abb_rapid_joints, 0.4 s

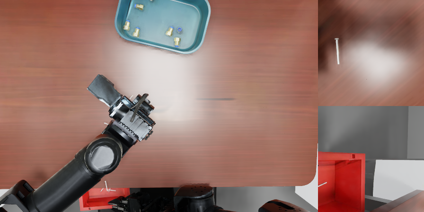R joints 5 -15 91 -60 8 -16 -3, -76 137 -61, -5 87 -49, 100 7 2, 4. L joints 6 19 -47 -103 98 -7 81, 238 44 15, 5 -4 -100, 74 -67 6, 0. Camera 301 -6 855, -7 -1 -100, -1 -100 1
T_ROB_R: MoveAbsJ [4.5,-15.4,90.8,-60.0,8.5,-15.8,-3.3], vmax, fine, tool0;
T_ROB_R: g_MoveTo 3.5;
T_ROB_L: MoveAbsJ [5.8,18.7,-46.5,-102.9,98.1,-6.5,80.8], vmax, fine, tool0;
T_ROB_L: g_MoveTo 0.0;

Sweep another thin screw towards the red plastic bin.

T_ROB_R: g_MoveTo 0.0;
T_ROB_L: MoveAbsJ [16.6,26.9,-45.6,-112.8,97.4,-14.3,77.7], vmax, fine, tool0;
